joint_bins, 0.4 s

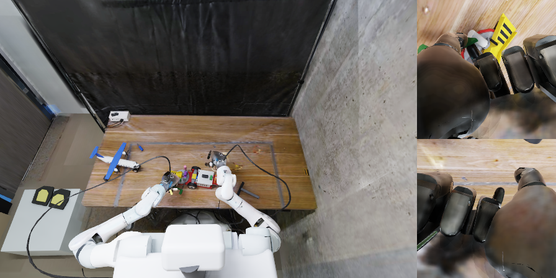R joints -43 -31 -39 -132 -59 -63 41, 529 -54 169, 18 42 -89, -92 40 1, 26, tips -27 -143 238, -26 -179 240, -7 -144 142, 13 -146 138, 32 -150 128. L joints 60 65 34 -142 57 25 -42, 402 149 72, 2 9 -100, 98 -20 0, 3, tips -27 162 226, -30 173 227, -12 152 144, 5 158 133, 24 162 123. Camera -106 -29 1373, 55 -2 -83, -2 -100 2

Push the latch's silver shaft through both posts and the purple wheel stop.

125 162 110 148 93 121 126 69 128 128 128 128 128 128 128 128 128 128 128 128 128 128 128 128 128 128 128 128 128 128 0 128 128 128 128 128 128 128 128 128 128 128 128 128 128 128
